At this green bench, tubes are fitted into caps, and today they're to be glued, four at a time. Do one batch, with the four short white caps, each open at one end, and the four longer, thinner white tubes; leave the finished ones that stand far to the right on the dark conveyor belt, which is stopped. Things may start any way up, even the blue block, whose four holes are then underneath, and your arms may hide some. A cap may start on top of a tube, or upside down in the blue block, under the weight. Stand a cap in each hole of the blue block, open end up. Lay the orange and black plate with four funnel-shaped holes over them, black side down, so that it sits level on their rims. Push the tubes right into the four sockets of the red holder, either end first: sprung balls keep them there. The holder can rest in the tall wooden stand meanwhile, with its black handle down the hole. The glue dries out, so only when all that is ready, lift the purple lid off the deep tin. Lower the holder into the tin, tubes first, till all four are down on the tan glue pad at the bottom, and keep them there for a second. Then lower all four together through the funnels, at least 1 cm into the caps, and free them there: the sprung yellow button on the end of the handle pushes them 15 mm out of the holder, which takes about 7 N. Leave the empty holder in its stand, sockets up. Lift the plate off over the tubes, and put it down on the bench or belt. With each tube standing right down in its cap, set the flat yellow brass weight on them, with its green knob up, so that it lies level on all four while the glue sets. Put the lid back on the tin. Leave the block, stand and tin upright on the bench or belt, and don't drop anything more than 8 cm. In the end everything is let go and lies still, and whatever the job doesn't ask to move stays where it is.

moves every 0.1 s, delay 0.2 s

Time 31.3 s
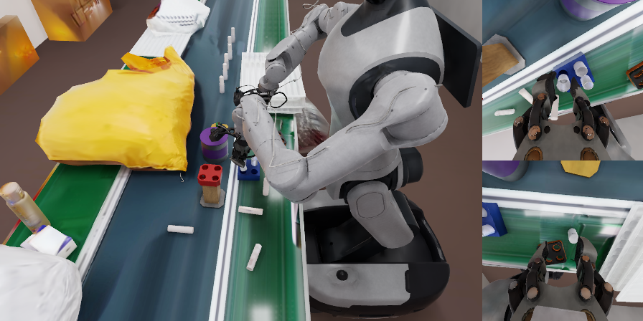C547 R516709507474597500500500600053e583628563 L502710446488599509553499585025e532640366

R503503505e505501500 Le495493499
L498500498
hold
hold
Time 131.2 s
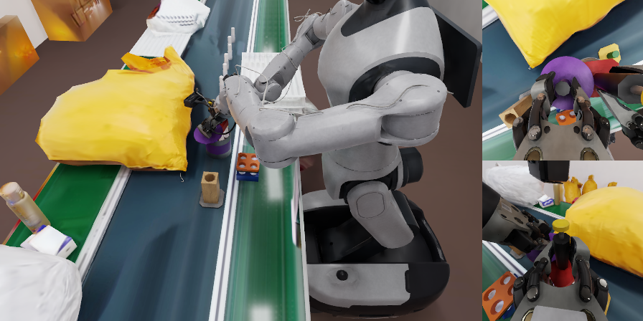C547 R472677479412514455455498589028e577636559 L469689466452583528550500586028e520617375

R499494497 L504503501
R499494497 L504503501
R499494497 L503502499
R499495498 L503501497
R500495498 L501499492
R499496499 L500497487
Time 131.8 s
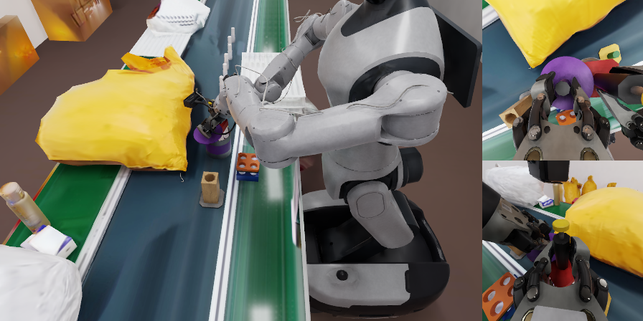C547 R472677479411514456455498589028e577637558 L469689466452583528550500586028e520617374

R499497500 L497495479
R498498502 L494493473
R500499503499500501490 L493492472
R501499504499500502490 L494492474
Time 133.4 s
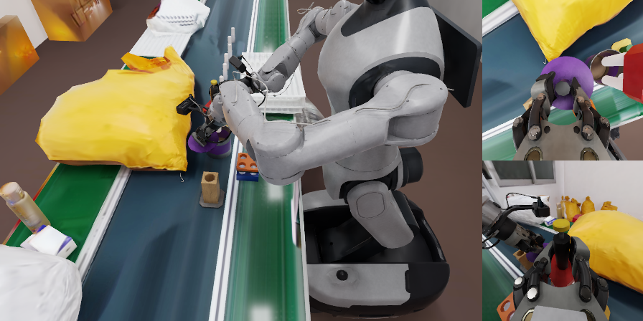C547 R474656478411498454454501589028e579631562 L466684450453584528551500586028e520614360

R499503503
R499503503
R499503503
R499503503
R499503503
R499503503
R499502502
R499502502
hold
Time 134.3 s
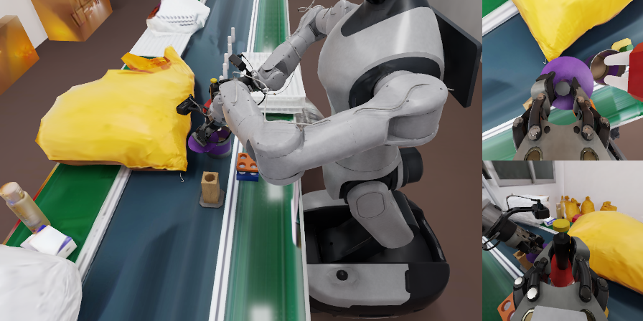C547 R474655479411498454454501589028e579630562 L466684450453584528551500586028e520614360

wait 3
Re509512496
Re519523492
Re523528488
R501503501e523529486
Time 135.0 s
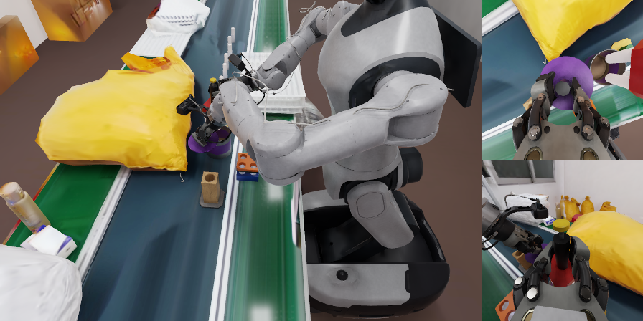C547 R473655479411498454454499589028e582632561 L466684450453584528551500586028e520614360

R501502501e522528484
R501502501e521527482
Re521527480
Re520526478
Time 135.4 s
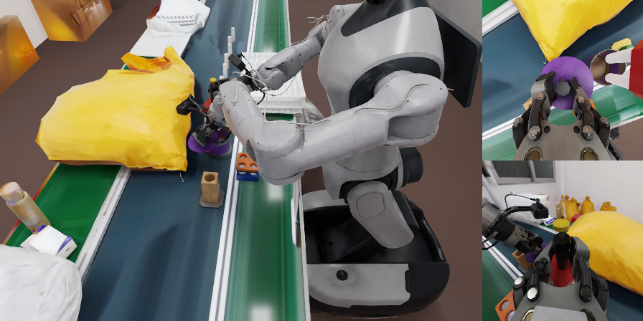C547 R473655479411499454454499589028e590643556 L466684450453584528551500586028e520614360

Re518525476
Re517524474
Re516523473
Re515522471
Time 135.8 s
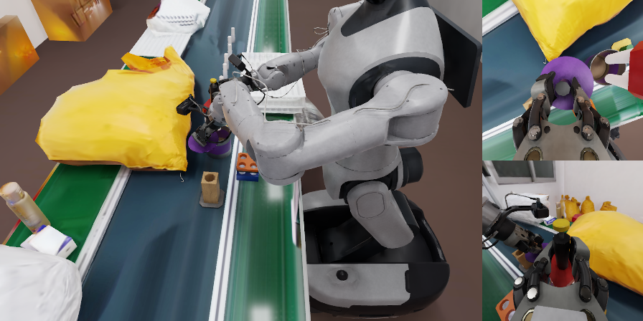C547 R474655479411499454454499589028e597653547 L466684450453584528551500586028e520614360

Re511516478
hold
hold
hold
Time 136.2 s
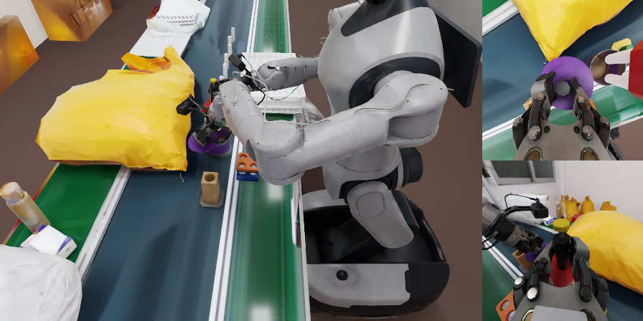C547 R473655479411498455455500589028e602659538 L466684450453584528551500586028e520614360

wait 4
R506500505 L498502503499503501490
R512500511 L497504506498507503490
R525501524500499500490 L495509512496512506490
R535501533501498500490 L493512519494516508490
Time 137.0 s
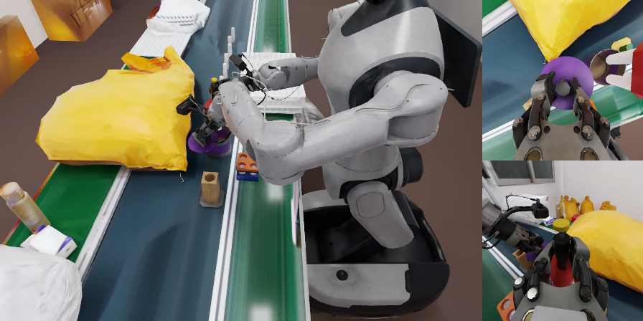C547 R475655481411498455455501589028e605658539 L466685451454584529553500585028e520614361

R543504541502498499490 L494514520494515507490
R547505544501498498490 L496513520495512506490
R545506543501498498490 L499510514498507504490
R541506540 L502507510499503502490
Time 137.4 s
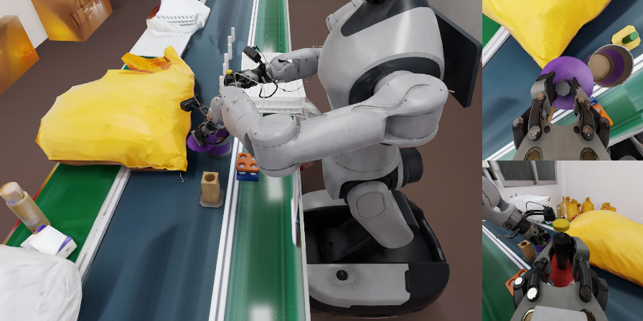C547 R489654494412497452452500588028e619647544 L465691457453582533569511572028e519614366

R530505531501500498490 L501504505
R520505522 L501501503
R509502511
R503502505
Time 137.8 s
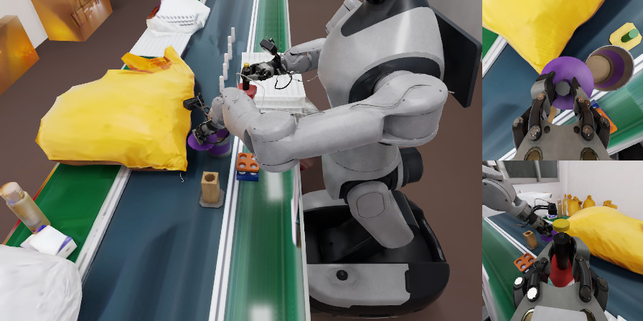C547 R504655507414499450450500586028e633634543 L465693460452581534572514569028e519615370

hold
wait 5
L503501505
L505502509
L510504518
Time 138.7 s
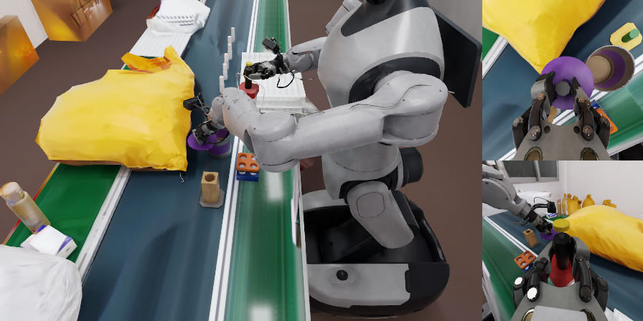C547 R505656509413499450450500587028e635633543 L465693460452581534571514569028e519615370

L513506523
L518507530
L520508533
L519508532
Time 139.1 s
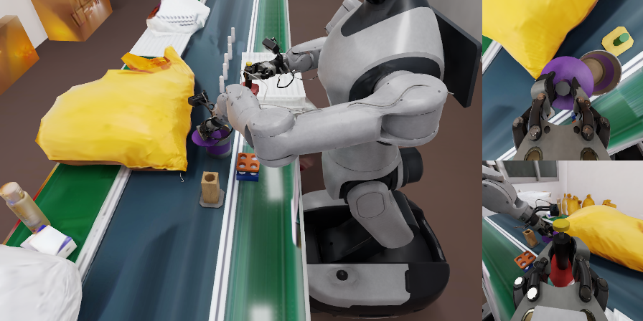C547 R505656509413499450450500587028e635633543 L469694468451581534571514569028e519617376

L517508529
L511506520e506512515
L508505514501500499490e505511510
L505505506
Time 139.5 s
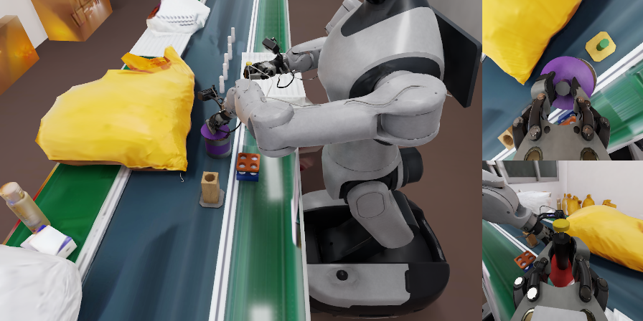C547 R505656509413499450450500587028e635633543 L476697480451581534572515568028e521620386

L502504502
L500503500
L500503500
L501504501
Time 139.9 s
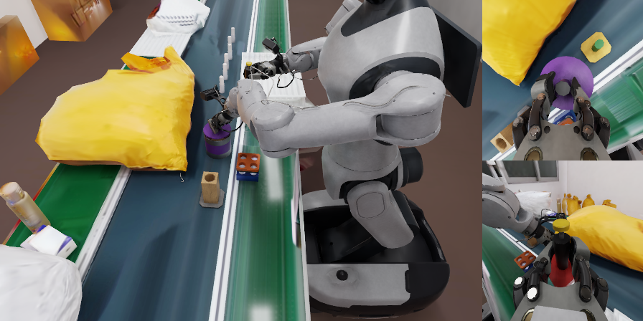C547 R505656509413499450450500587028e635633543 L477699482452581534572514569028e522622388

L501505501
L501506501
L501507500
L501506500
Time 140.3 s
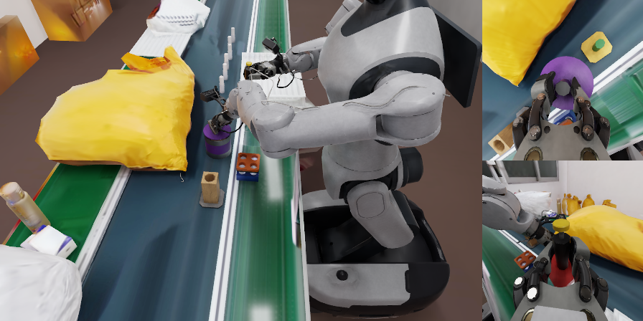C547 R505656509413499450450500587028e635633543 L477700482452581534571513569028e523623388

L500505500
L500502501
hold
hold
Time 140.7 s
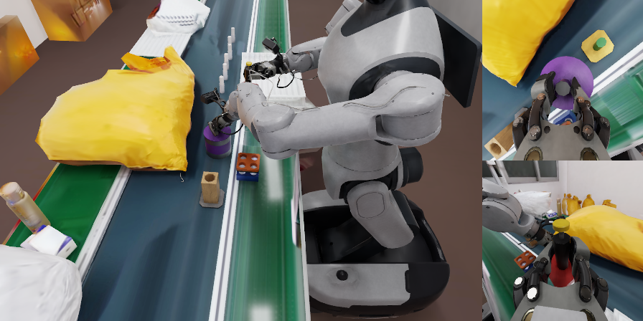C547 R505656509413499450450500587028e635633543 L477702482452581534571513569028e523624388

hold
L500501499
L499501497
L498501493
L496501490
L494501488
L493501486
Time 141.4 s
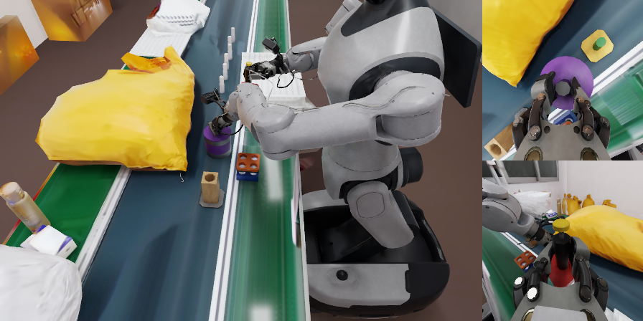C547 R505656509413499450450500587028e635633543 L477702482452581535572513568028e523624388

L492501485
L492501485
L493501487
L494501489
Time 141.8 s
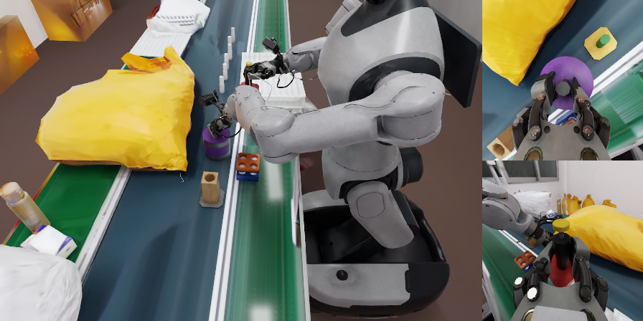C547 R505656509413499450450500587028e635633543 L476702478453581536572512568027e522624385

L496501492
L496501494
L497501495
L497501495
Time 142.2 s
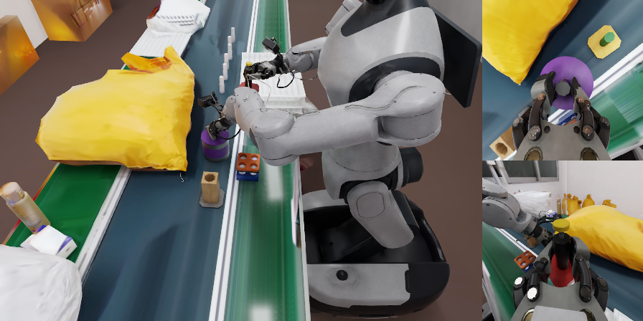C547 R505656509413499450450500587028e635633543 L475702476453581536572512568027e522624383

L497501495
L497501495
L497501495
L497501496
L498501497
L498501498
L498501498
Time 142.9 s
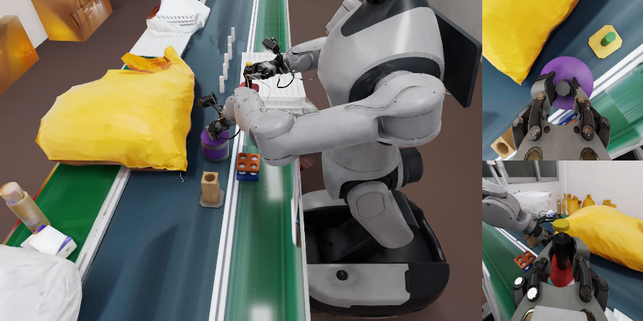C547 R505656509413499450450500587028e635633543 L475702476453581535572513568027e522623382

L498501498
L499501498
L499501498
L499501498
L499501498
L499501498
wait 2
R500502492500499500490 L500500499499500500515
R500504484500498500490 L500500499499500500515
R500507466500495500490 L502497498500500500512
R500509452500493500490 L507494499
R500511441499492500490 L508483497501502500500
R500512436499492500490 L508473496503502501500
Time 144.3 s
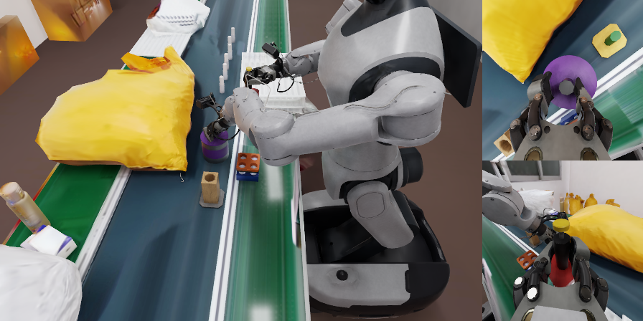C547 R505659501415500447447500585028e633635543 L474702474452581534571514569040e522622381

R500512433499491501490 L501460493507503503539
R501511434499491501490 L495453490509505504539
R500511436499492500490 L491448483511506505527
R499511435499492500490 L491446479513507506508
